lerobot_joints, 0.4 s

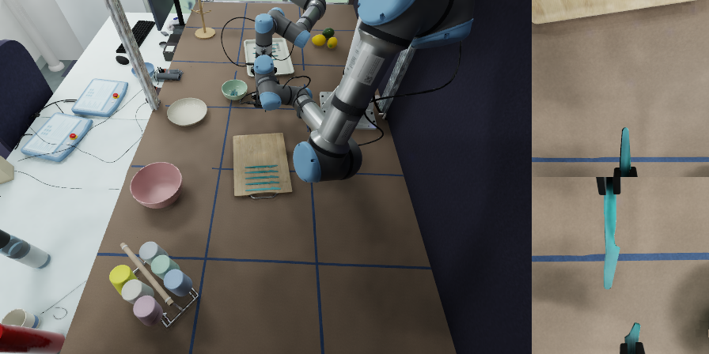R joints 30 -50 96 -95 110 -22, 424 -93 93, 0 0 -100, 100 -1 0, 10. L joints -32 -123 -92 -119 -118 -166, 409 59 89, -1 -37 -93, 100 -2 0, 9. Camera 375 1115 994, 2 -57 -82, -100 -3 0
{"right_j1.pos": 30.4, "right_j2.pos": -50.2, "right_j3.pos": 95.7, "right_j4.pos": -94.6, "right_j5.pos": 110.0, "right_j6.pos": -21.8, "right_grip.pos": 11, "left_j1.pos": -31.6, "left_j2.pos": -123.0, "left_j3.pos": -92.5, "left_j4.pos": -119.4, "left_j5.pos": -118.2, "left_j6.pos": -165.7, "left_grip.pos": 10}

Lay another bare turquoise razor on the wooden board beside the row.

{"right_j1.pos": 39.1, "right_j2.pos": -42.4, "right_j3.pos": 75.2, "right_j4.pos": -84.6, "right_j5.pos": 115.5, "right_j6.pos": -29.1, "right_grip.pos": 0, "left_j1.pos": -43.8, "left_j2.pos": -115.5, "left_j3.pos": -92.0, "left_j4.pos": -107.3, "left_j5.pos": -139.9, "left_j6.pos": -116.9, "left_grip.pos": 0}
